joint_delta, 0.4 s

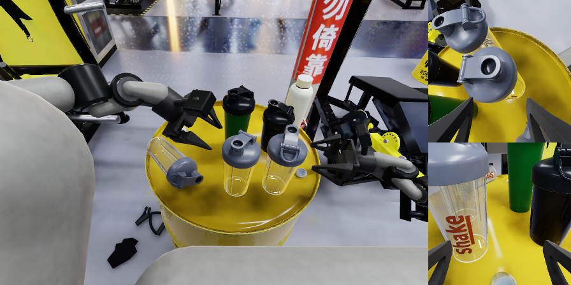R joints -3 75 -27 -97 58 -31 -64, 451 -228 98, 28 95 -14, 96 -28 -3, 89. L joints -45 77 -49 -128 19 -13 -56, 399 62 225, -7 -74 -67, -82 42 -38, 53. Torso joints 689. Base. Camera 63 59 545, 70 0 -71, 0 -100 1

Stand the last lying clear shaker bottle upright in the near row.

R446522513484523571550501 L499483517549417497452537 B500500500
